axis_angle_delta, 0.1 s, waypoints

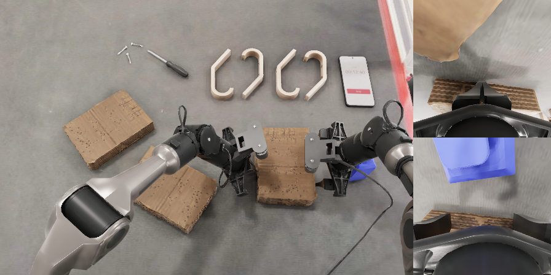R 384 -275 38, 16 20 -97, -99 0 -16, 86. L 378 -114 23, 8 -56 -82, 98 17 -3, 0. Camera 15 -15 868, 47 0 -88, 1 -100 0

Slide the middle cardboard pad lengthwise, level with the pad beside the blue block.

right position: -1.2 -0.1 -0.3; rotation: 0.37 0.93 -0.01 3.3
left position: 0.2 0.6 3.1; rotation: -0.46 -0.64 0.61 2.9
